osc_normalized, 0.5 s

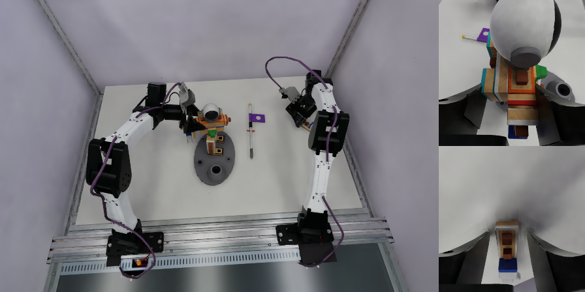R 496 -398 16, 18 16 -97, 71 -71 2, 60. L 406 46 177, 8 -96 -28, -99 -10 4, 63. Camera -179 4 974, 50 -2 -86, -6 -100 -1

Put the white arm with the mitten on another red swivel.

[0.002, 0.011, 0.013, -0.003, 0.002, 0.001, 0.61, 0.000, 0.000, 0.000, 0.000, 0.000, 0.000, 0.52]
